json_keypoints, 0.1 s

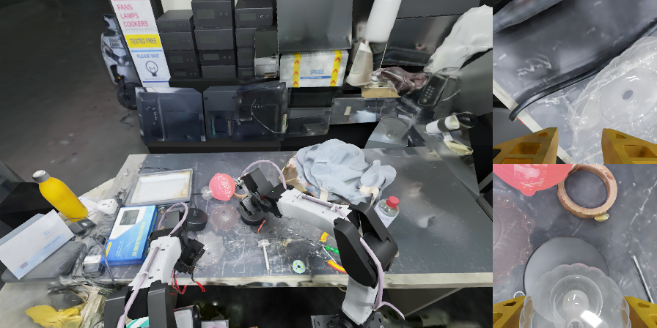R 390 27 139, 59 19 -78, 53 -83 20, 52. L 207 237 56, 17 -11 -98, 83 -52 20, 26. Camera -114 49 842, 70 0 -71, -3 -100 -3
{"right": {"points": [318.7, 3.9, 232.6, 370.8, 56.7, 131.6, 408.8, -3.1, 145.8]}, "left": {"points": [186.8, 250.2, 174.0, 226.1, 225.0, 61.1, 187.8, 248.8, 51.8]}}

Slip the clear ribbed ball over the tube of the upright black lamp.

{"right": {"points": [323.4, 6.0, 221.9, 378.1, 53.4, 120.8, 411.8, -1.0, 134.7]}, "left": {"points": [189.4, 247.6, 164.1, 227.6, 222.4, 50.8, 189.0, 246.0, 41.9]}}
